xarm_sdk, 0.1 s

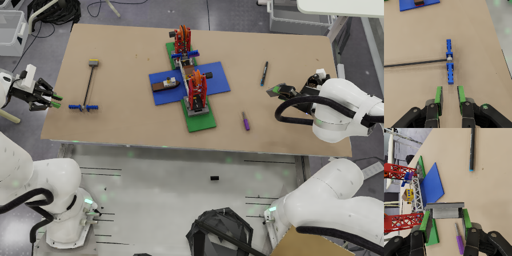R 396 -349 122, 62 58 -53, -7 -63 -77, 44. L 355 487 58, 2 -76 -65, -100 -3 0, 23. Camera -224 -27 1051, 44 0 -90, 4 -100 2
right.set_servo_cartesian([396.3, -348.8, 121.7, -124.1, -20.6, -33.4])
right.set_gripper_position(455)
left.set_servo_cartesian([354.7, 486.9, 58.3, 180.0, -49.7, -88.4])
left.set_gripper_position(236)

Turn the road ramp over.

right.set_servo_cartesian([398.0, -349.4, 119.3, -123.1, -28.4, -28.4])
right.set_gripper_position(40)
left.set_servo_cartesian([354.7, 487.0, 58.3, 180.0, -49.7, -88.5])
left.set_gripper_position(234)
